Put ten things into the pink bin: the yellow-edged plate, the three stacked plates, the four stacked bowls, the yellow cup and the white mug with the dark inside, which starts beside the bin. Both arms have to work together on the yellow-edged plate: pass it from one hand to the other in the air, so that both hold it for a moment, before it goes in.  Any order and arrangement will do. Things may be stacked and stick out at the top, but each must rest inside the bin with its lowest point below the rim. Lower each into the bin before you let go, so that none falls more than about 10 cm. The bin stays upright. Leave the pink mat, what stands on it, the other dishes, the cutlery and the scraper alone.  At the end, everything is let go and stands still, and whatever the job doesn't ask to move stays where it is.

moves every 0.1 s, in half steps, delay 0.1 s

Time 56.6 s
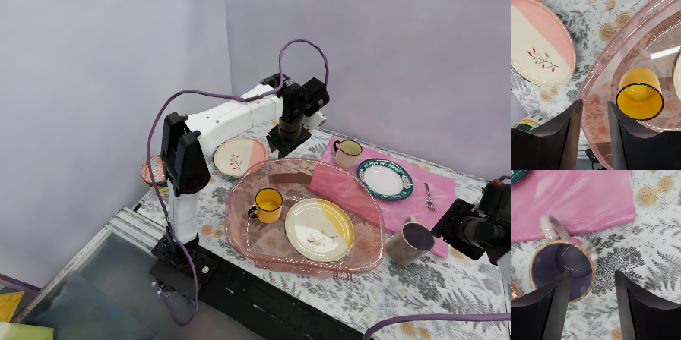C551 R623645313541578548574503432044 L519632378506590543566529431027

L469528587518444525500
L468542583518444525500
L468550581518446525500
L470562575517448523500
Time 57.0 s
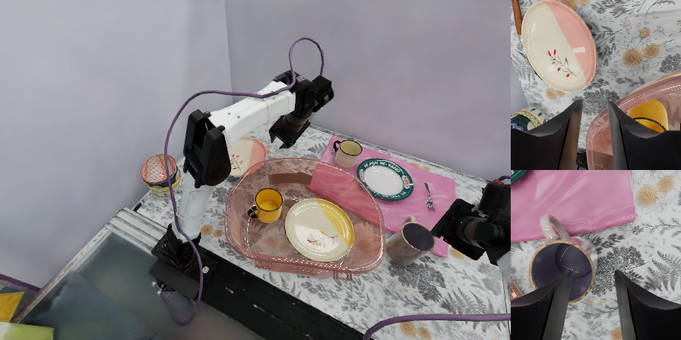C551 R623645313541578548574503432044 L519636391490585552579539452027

L469570573517450523500
L469556553510462519500
L472558549510464519500
L474562548511466517500
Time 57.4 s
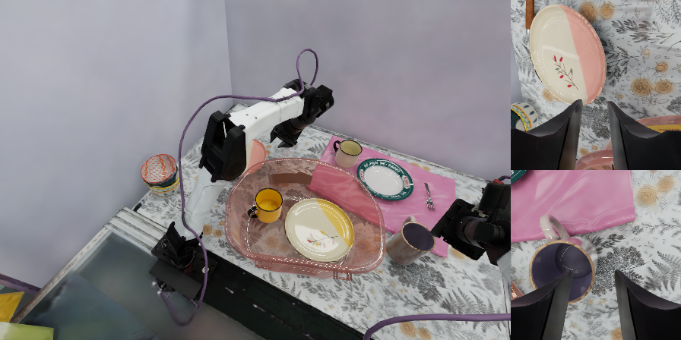C551 R623645313541578548574503432044 L518645400476580554584545470027

L474558544511468517500
L472568540508470519500
L472562538509472516500
L475554534509476516500
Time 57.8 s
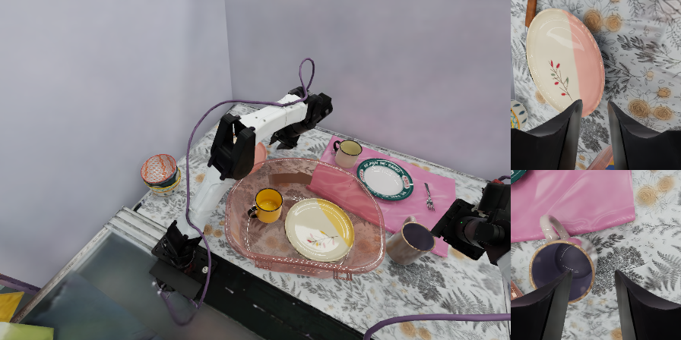C551 R623645313541578548574503432044 L519653405467577555586549483027

L475546529508478514500
L476540527506482515500
L475534520505484513500
L472530515501486515500
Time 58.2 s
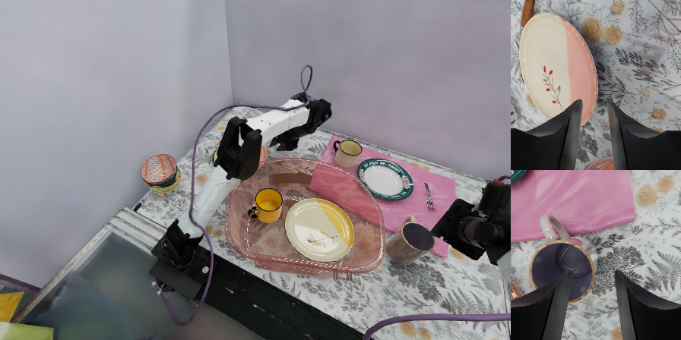C551 R623645313541578548574503432044 L519658409463574556586550491027

L471528513501488515500
L471530513501488515500
L468532513500488516500
L468534513500488516500
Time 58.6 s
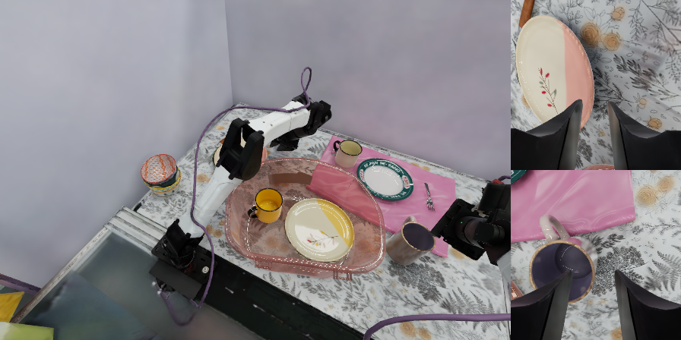C551 R623645313541578548574503432044 L519659410461573556586550495027

L470530512498490517500
L470524507498492517500
L471518504497494515500
L468514499495494516500
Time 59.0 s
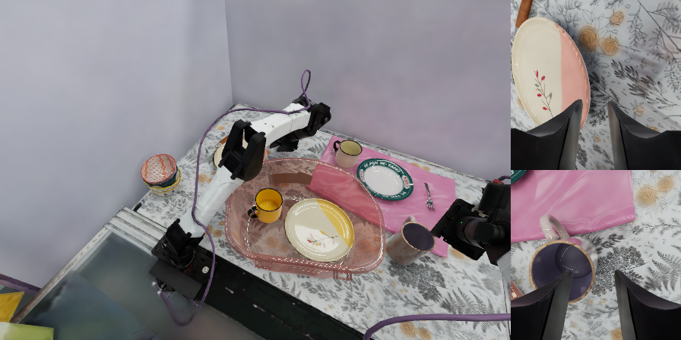C551 R623645313541578548574503432044 L519662412460572556587550497027

L468514499495494516500
L468514499495494516500
L468514499495494516500
L468514499495496516500
L468514499495496516500
L468514499493496517500
L468514499495496516500
L468514499495496516500
L468516499493496517500
L468516499493496517500
L468516499495496516500
L468516499495496516500
L468516499493496517500
L468516499493496517500
L468516499493496517500
L466516500493496517500
L468516499493496517500
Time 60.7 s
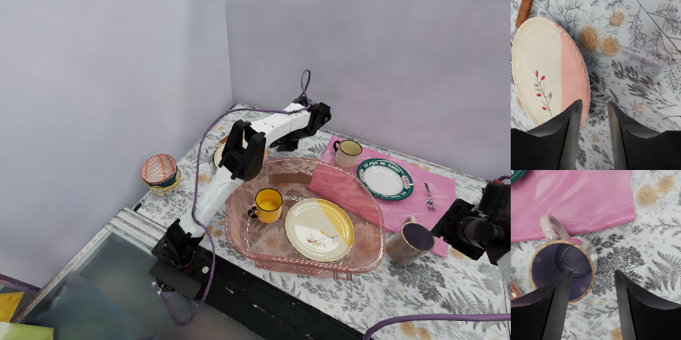C551 R623645313541578548574503432044 L519661412460572556587550498027

L470514498495496516500
L474510498496496514500
L476508497496498514500
L478508496496498514500
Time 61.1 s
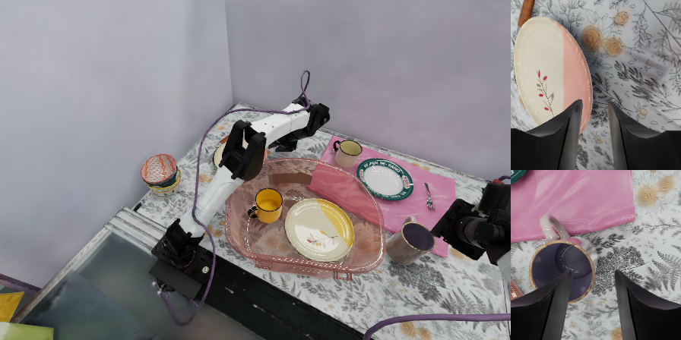C551 R623645313541578548574503432044 L518662412458572556586552498027

L478508496496498514500
L470520496496498514500
L465532494497496515500
L460542492497496515500
L460530494500496513500
L468512499505498509500
L472494504507498505500
